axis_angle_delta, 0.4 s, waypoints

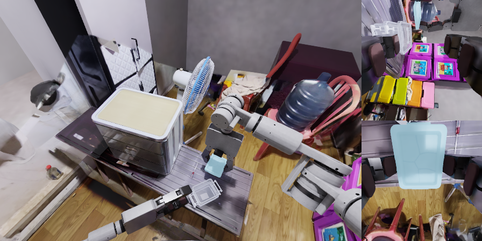R 534 -197 96, 0 0 -100, 53 85 0, 80. L 355 -30 138, 44 -89 -12, 3 -12 99, 101. Base. Camera 62 1 942, 69 0 -73, -1 -100 0

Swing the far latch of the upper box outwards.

right position: 1.9 -1.6 0.2; rotation: 0.09 -0.04 1.00 3.1; gripper: 3.0
left position: 0.0 0.0 0.0; rotation: 0.94 0.28 0.18 0.1; gripper: 10.1
base: 0.0 0.0 0.0
